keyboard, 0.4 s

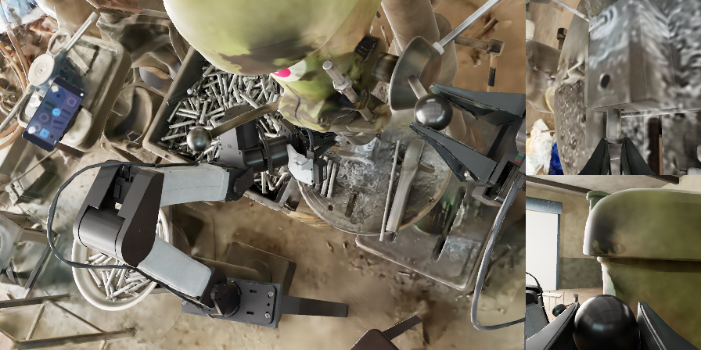R -48 470 190, -78 -41 47, 54 -5 84, 36. L -289 911 350, 78 55 31, -22 70 -68, 10. Camera 1672, -41 87 28, 90 43 0

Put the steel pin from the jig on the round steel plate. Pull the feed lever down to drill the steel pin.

R> d1 w3 x6 L> d5 r1 s4 x10
